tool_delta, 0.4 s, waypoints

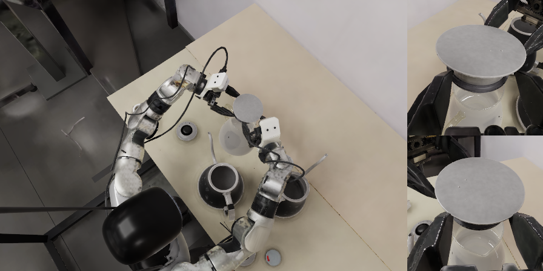R 141 740 323, -32 33 89, 94 2 33, 51. L 92 733 370, 86 39 -33, -36 -1 -93, 56. Camera 996, 0 94 35, 100 0 0

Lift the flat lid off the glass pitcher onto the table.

R503483509503501499499 L496508493497501502499
